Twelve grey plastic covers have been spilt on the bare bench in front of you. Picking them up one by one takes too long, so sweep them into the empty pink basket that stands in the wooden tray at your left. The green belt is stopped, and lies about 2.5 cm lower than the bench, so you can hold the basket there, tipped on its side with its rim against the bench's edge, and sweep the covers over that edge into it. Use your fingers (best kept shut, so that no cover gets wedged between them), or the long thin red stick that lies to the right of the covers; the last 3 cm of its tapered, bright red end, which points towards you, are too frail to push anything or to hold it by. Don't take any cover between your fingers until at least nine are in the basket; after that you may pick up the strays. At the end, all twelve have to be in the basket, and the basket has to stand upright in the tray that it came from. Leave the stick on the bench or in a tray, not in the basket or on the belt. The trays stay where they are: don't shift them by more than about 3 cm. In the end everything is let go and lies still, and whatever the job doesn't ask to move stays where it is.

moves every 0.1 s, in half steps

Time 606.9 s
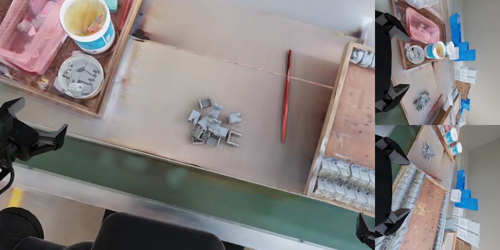C580 R606726245487558581599504513107e549706148 L426723295542556571586499449107e402696173

R482504525497502499460 L492506512499500503460
R464508548496504500460 L487514525498500505460
R436508579496502500460 L476522545499498507460e447508548
R422510598496502500460e533514527 L471526555498498510460e439508560
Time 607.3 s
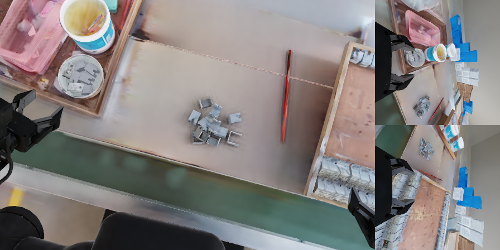C580 R600728253491561579600504508068e549708150 L424726300540558571587501450067e398697178

R411510609496502500464e544520542 L465532560496498512470
R412514604493502499475 L467532566496498512482
R413516608496502500489 L465538567496498512494
R416520609496502500500 L466538569498498512500
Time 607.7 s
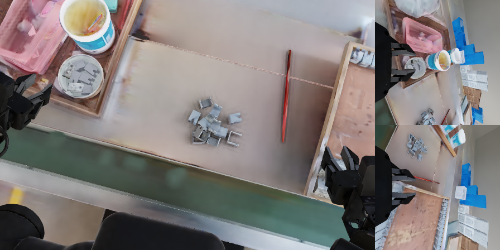C580 R583733276496566575600503502033e556715165 L415734314533564570587509452038e388701194

R424538608493504499500 L466544564496498512500
R429550606491506499500 L468546563496498512500
R440572595489508500500 L472544557498498510500
R451586590489508500500 L474544552497498508500
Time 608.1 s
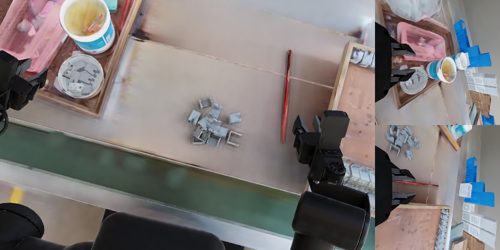C580 R572745295502571570600501496033e553721184 L409743325526568569587514453038e384703206

R462590575487508501500e477510568 L478538542497500508500
R471584564487508501500e482506562 L482532536499500507500
R484562546491506499500 L487522527
R486542534496504500500 L493516518499498503500
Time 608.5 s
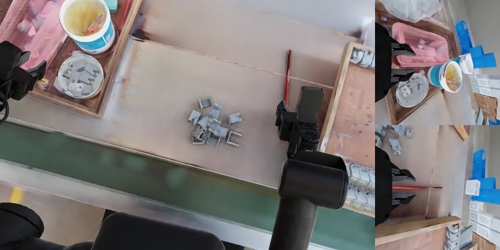C580 R567761306506576565600500490033e549723195 L405749331523569568587517453038e382703212

R494520518 L496506510
R496506506e507500506 L500502504
Re510500502
hold
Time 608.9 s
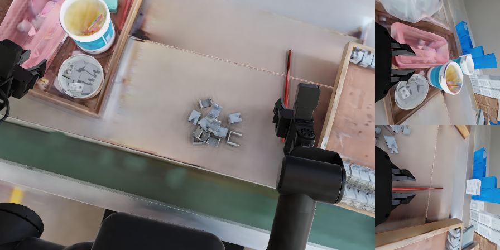C580 R566762307507576564599500490033e549723196 L405749332523570568587517453038e383704213

hold
hold
hold
hold
R502518506 L505520513
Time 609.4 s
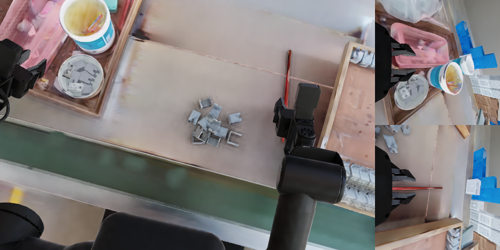C580 R566763308507576565599500490033e549723196 L405750333522570568587518454038e383704214

R505538511 L513540527
R504550514 L517550530
R503550518e524496510 L515548531
R503540518e531496511 L512542528
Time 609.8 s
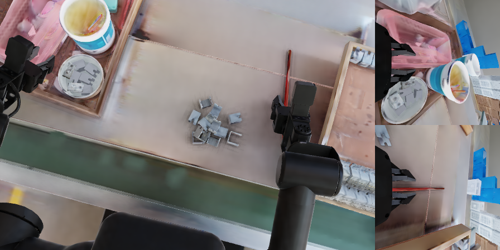C580 R567771311506576565599500490033e551722197 L408759339522570568587518454038e385707219

R508532514 L510536524
R501516508 L506520515
R499506503 L504506505
hold
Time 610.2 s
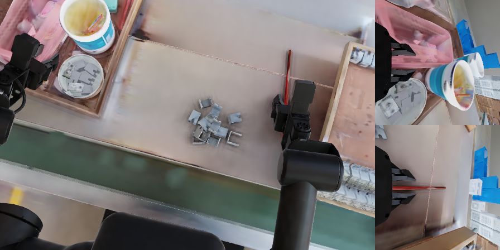C580 R567774313507576564599500490033e553722198 L409763341522570568587518453038e386708222

hold
hold
R500502500498500501468 L502500499500498500462
R500500500500500500468 L502500499500498500462
R500500500500500500478 L502498499500500500474
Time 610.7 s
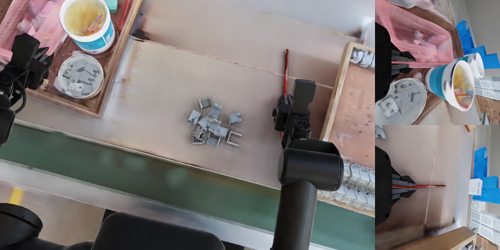C580 R568774313507576564599500490006e553722199 L409763341522570568587518454006e386708222

R499502498500500500494 L500500500500500500494
R498502496498500501495
R499502498500500500495
hold
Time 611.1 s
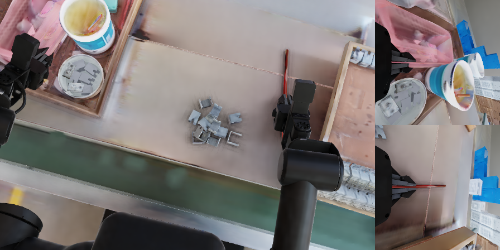C580 R568774313507576564599500490006e553722198 L409763341522570568587518454003e386708222

hold
hold
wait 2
R500488500 L494470500
R500478500 L489442500
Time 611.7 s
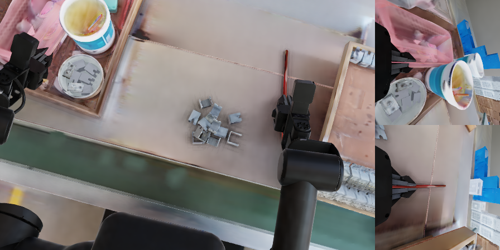C580 R567774312507577564599500490006e553722198 L409762340522570568587517454003e386708222

R493472503500490500495 L478414488
R487472505500482500495e555490501 L468408470
R484480509502476499495e569484499 L459426433501502502498
R486490508501472497494 L453446405501504502498
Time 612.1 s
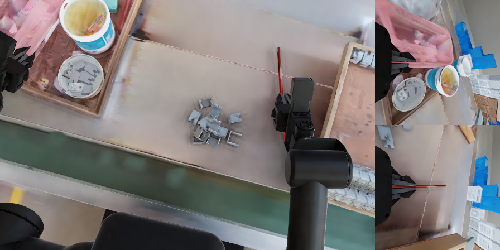C580 R565770313499577564600501500006e561720198 L404744335523569568587518453003e381703216

R479496507502468499494 L450468382498504501498
R480496509502468499494 L451474378498504501498
R479498507501470497494 L471478373497510497498
R478496509501470497494 L487478371493514494498
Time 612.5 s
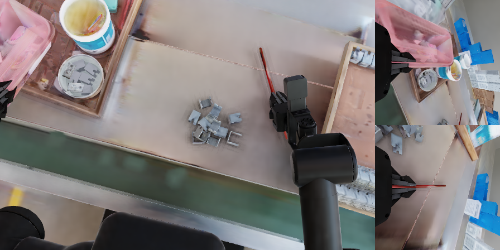C580 R559770313483576562597501525006e572716199 L397738308530569566583515447003e382692190

R477496507500468500494 L527484378487524486498
R480496509500470500494 L558488391483532481498
R482496508501470497494 L589492413478538479498
R479496507501470497494 L602496429474540479498
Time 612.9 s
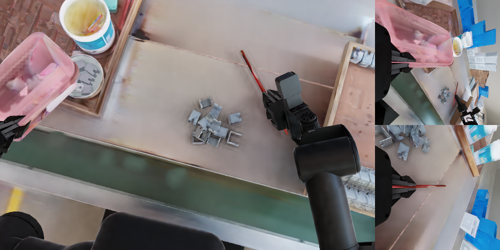C580 R554769314471576558590501544006e579713202 L408736289550571550572498431003e383683178

R482496508501470497494 L615498439474544479498
R480496509502468499494 L618500440472544479498
R480498509502468499494 L618500440468544481498
R482498508501470497494 L619496441469544483498
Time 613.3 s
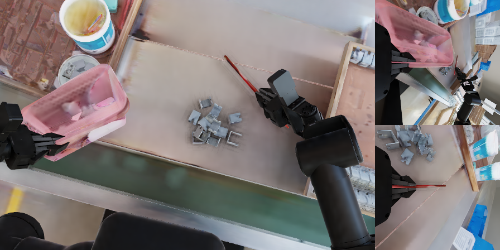C580 R549770315458576549576501565006e585708207 L434735276572568512543470415003e374681191

R480498509499470498494 L619496443469544487498
R480496509500470500494 L619496441467544488498
R480496509502470499494 L619494441468546492498
R482496508501470497494 L617496442467544494498
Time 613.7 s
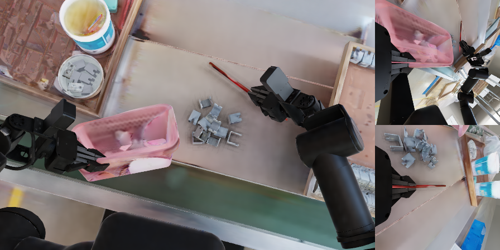C580 R544769315449576540563501578006e587705213 L455735265576561478517449416003e368684212

R482496508501470497494 L616496445466544497498
R480496510502470499494 L613496448467546499498
R478498509500470500494 L614506452468544501498
R480498509500472500494 L620512450464542502498e629588630
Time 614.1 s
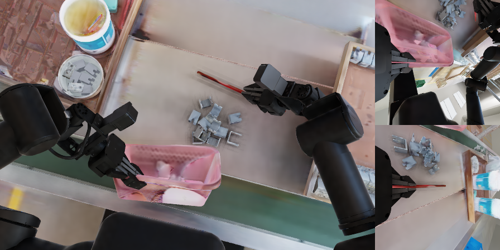C580 R540770316441577526542501591006e586703220 L479736252563549440492427432003e380698243

R482498508502476499494 L607534461467532503498
R484500504502480499494 L588554476472520505498
R487508499502486499494 L554564490479508507498
R491514495500490500494 L532560498486504504498
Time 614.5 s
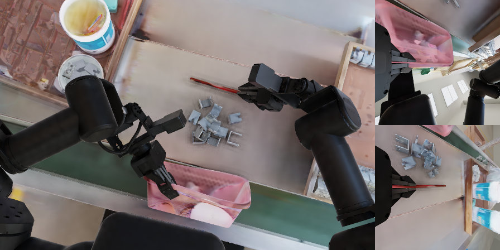C580 R537771316439576519530500595006e585702224 L495746248554539425487416447003e399708256

R494516492 L511550506494500502498
R496512495 L506538504
R497504497 L501518502e501494513
R497502497 L500506500e498492512
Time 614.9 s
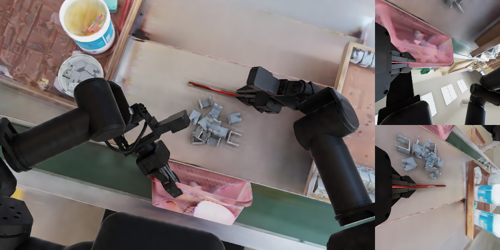C580 R536773315438577518529501596006e584702224 L496752249554538425487415448003e401708257

L496502502
hold
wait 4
R493500473496500502494 L498500501
R486500447492500501494 L496502502
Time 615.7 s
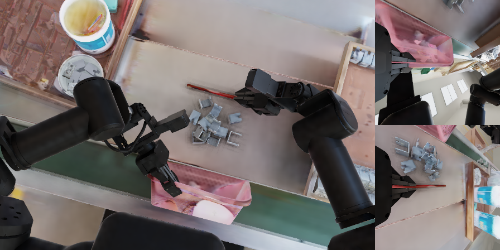C580 R535773311438577517528502596006e585703222 L496752249554538425487415448003e401708258

R483502425488500503494 L495502504
R479498418486500504494 L495500504
R479500413486500504494
R477500414486500504494
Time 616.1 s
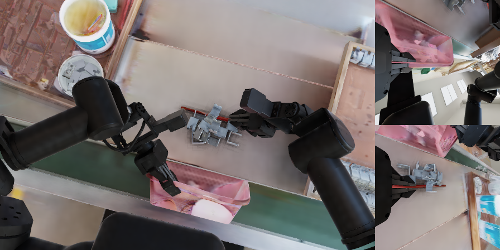C580 R531773295436577510528512595006e590703212 L495753249554538425487415448003e400707258

R479500413486500504494
R479500413486500504494
R481500419486498504494e506504452
R482500425486496504494e501504461 Le498492510
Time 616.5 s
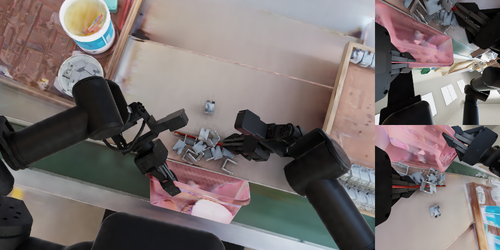C580 R526773279435576502527521594006e592703203 L495752249554538425487415448003e400707258

R484500435484494504494 Le496492512
R486500441484492504494
R487500443486494504494
R486500441486494502494
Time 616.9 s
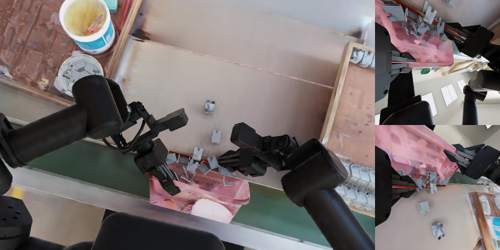C580 R524773269433574493523530593006e593703200 L495753250554538425487416448003e400706259

R486500447486492502494
R488500455488494503494
R494500476493498503494
R500500489
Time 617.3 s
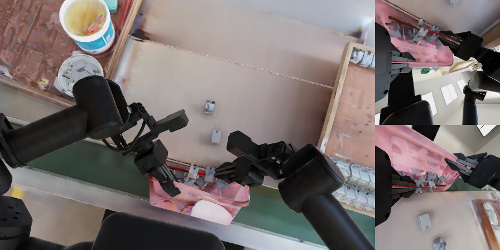C580 R522773260432572485519537591006e594702198 L495752249553538424487415449003e400706259

R505480511
R509460527
R511446541
R512444545
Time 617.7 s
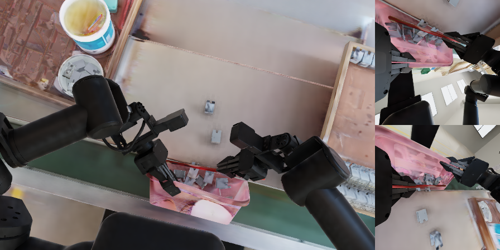C580 R523767263432571484519539590006e594701200 L495752249554538425487415448003e400706259

R507464527
R504484514e497504503
Re495506498
hold
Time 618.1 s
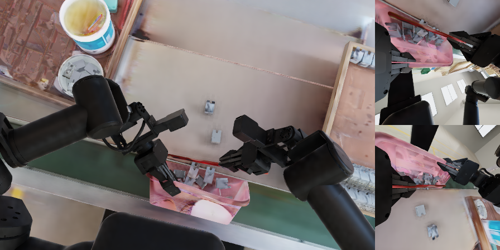C580 R524763267432572484519538591006e594701202 L495752249554538425487415448003e399706259

hold
hold
R500500530506500498494 L484500504
R501500560510502498494 L468500507
R504498592516504497494 L458500509
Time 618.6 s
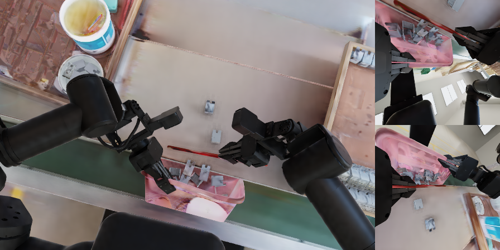C580 R524763275433573488520533592006e592702206 L491753251554538425487415448003e396704259

R506498606518506497494 L457500507
R504498613520506496494 L463502505
R505498615519506494494 L471500503
R504498613519506494494 L485500500
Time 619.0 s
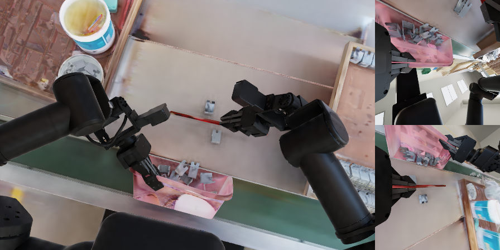C580 R524763294434575499524522595006e588704216 L485753253554538425487415448003e392701259

R505496615520504496494 L495500498
R506506606518504497494e454506556 L500500496
R505514600516506496494e451504553 L500500496
R498534553508504499494 L500500496
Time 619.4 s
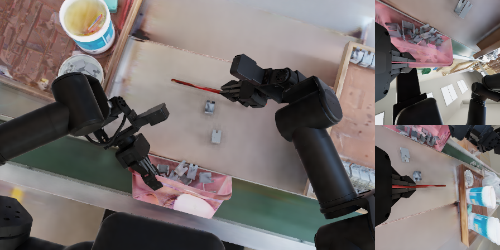C580 R525765316436576512528508596006e579705227 L484753253554538425487416448003e391701259

R500550515 L500500496
R495550474496500500494
R488538451492498501494
R485518439490498502494
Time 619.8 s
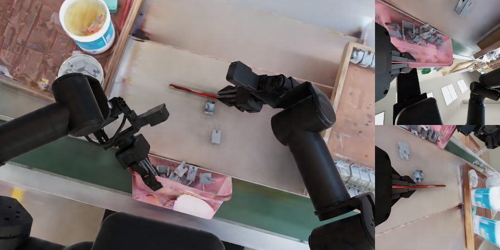C580 R523772312436576510527510596006e577707226 L484753252554538425487415448003e391701259

R488508436490498502494
R484502435490496502494
R485502433490496502494
R485502433490498502494
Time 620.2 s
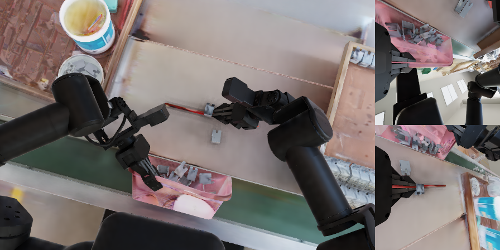C580 R520773299435576504525517595006e580708218 L484753252554538425487415448003e391701259

R485504433490498502494
R484502435490496502494
R485502435490496502494e502510462
R485502435488496503494e501510461
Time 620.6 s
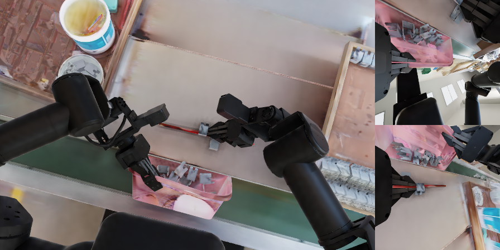C580 R517773288434575498523523595006e582709212 L484753252554538425487415448003e391701259

R485502433488498503494
R486502436490498502494
R485502435490498502494
R485502435489498500494
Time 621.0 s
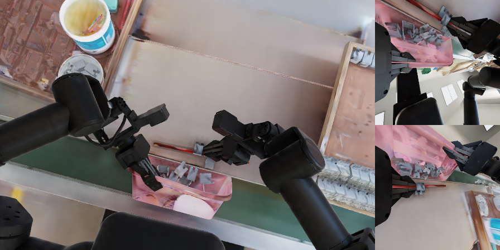C580 R514773275433573491521531593006e583710205 L484753252554538425487415448003e391701259

R484502435490496502494
R485502443492496501494
R491502452492498501494
R495502474
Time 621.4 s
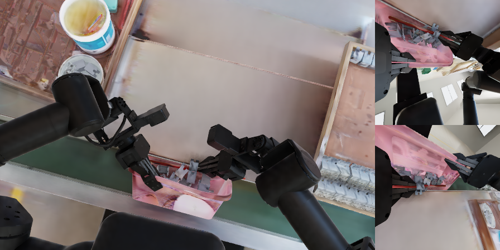C580 R511773263432572485519537591006e584710200 L484753252554538425487415448003e391701259

R500502489
R505480513
R509460527
R513446540
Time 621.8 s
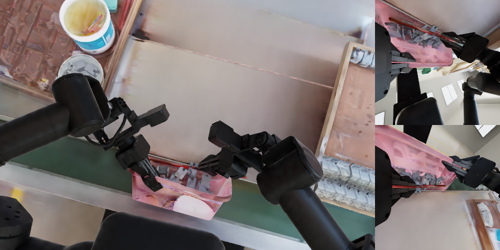C580 R511768265432572484519538590006e584709202 L484753252554538425487415448003e391701259

R512444543
R507466527
R504488514
hold
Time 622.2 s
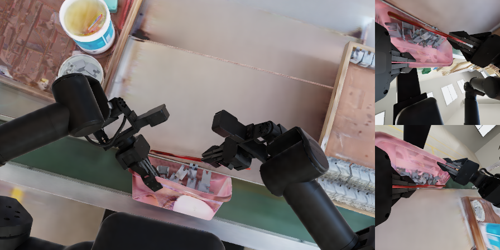C580 R513763270432572485519537591006e585708205 L484753252554538425487415448003e390701258

hold
R507508532514502496494 L496492491512500497498
R515514561528506495494 L495484483524500494498
R521520582538510493494 L490478472531500491498
R526524589542510491494 L491474467535500490498
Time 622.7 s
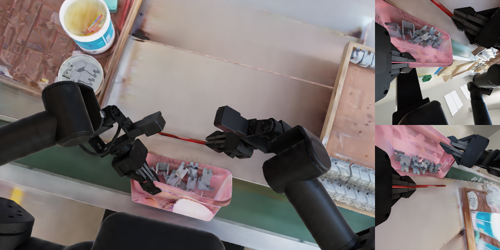C580 R516766283435576504524516596006e584709205 L483750249556549433484427433003e384696254

R522530578534508492494 L481472469537496491498
R520532568526508494494 L472468475539492490498
R514532544514504496494 L444472502532474493498
R509528527 L421476524524460496498
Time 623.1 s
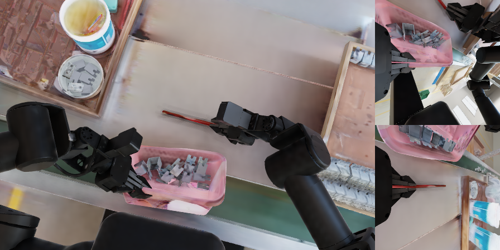C580 R519772294438576518528500596006e582710206 L477744250568559457492448415003e369679248

R505516513 L411490535517458504498
R503506507 L436494518507474506498
L434496519507472506498
L452496520505476502498e522394547
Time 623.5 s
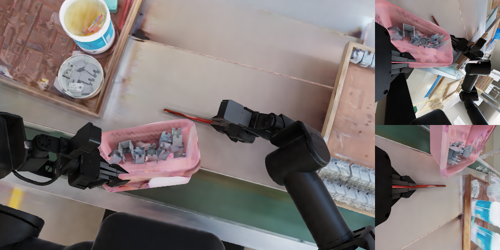C580 R519773296438577518528500596006e582710207 L464741257575563480513457411003e364645254

L424502530509468507498e528398536
L407494548516454508498
L381498559521450515498
L383500562524454516498
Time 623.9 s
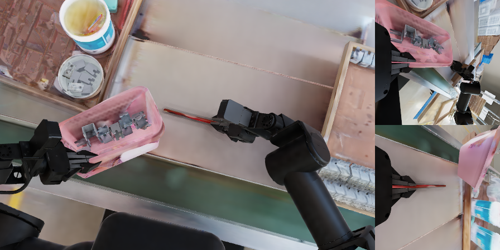C580 R519773296438577518528500596006e582710207 L446739269573567513542471414003e369629257

L385504566527460519498
L385506566531462522498
L388506569532466524498
L389508566529468527498
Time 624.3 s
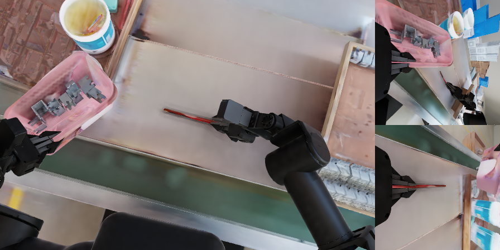C580 R520773296438577518528500596006e582710207 L424741283554571546567497426003e368625254

L391508572528470530498
L392508574528470530498
L406508587524472527498
L421508596518474523498
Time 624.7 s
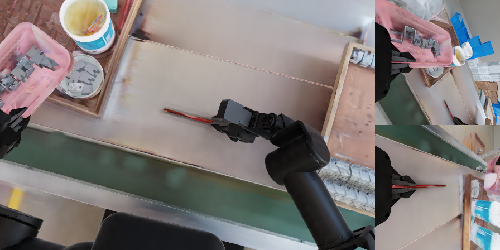C580 R520773296438577518528500596006e582710207 L403743299527570566579524443003e367626253

L456504616512478512498
L480504628506482504498
L514502631500490496498
L532500632497494488498
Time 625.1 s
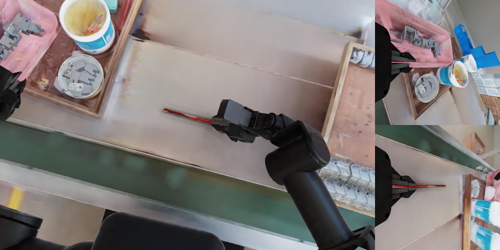C580 R520773296438577518528500596006e582710207 L399746322518570569584525452003e366633253

L543514623498496486498
L543532612499496487498
L537558571498496490498
L529570542501496493498
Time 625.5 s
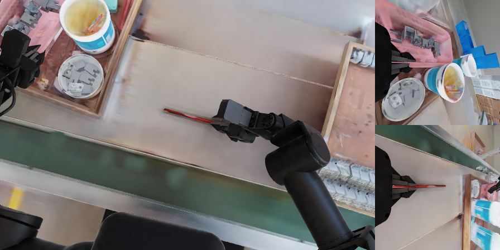C580 R520773296438577518528500596006e582710207 L407755339522570568586518453003e363654251

L517562515
L509540507
L501514508
L500506504
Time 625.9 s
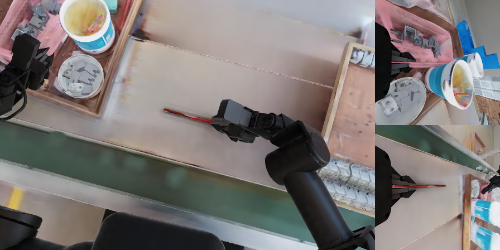C580 R520773296438577518528500596006e582710207 L409762341522570568587517454003e364667248

L500502500
hold
hold
R500500500500500500524 L500502500500500500527
R500500500500500500524 L500502500500500500527
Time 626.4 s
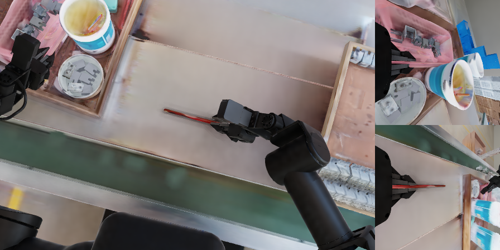C580 R520773296438577518528500596016e582710207 L409762341522570568587517454015e364667248

R500500500500500500520 L500500500500500500522
R500500500500500500506 L498500501500500500506
hold
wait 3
R509482496 L495484489
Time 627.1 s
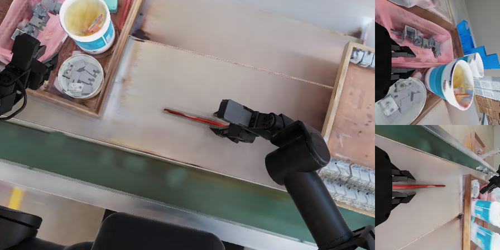C580 R520773296438577518528500596029e582710207 L409762341522569568587517455029e364665248

R519466494 L493470479
R533446491 L489458463
R538436486 L489452453
R540424487 L487446449
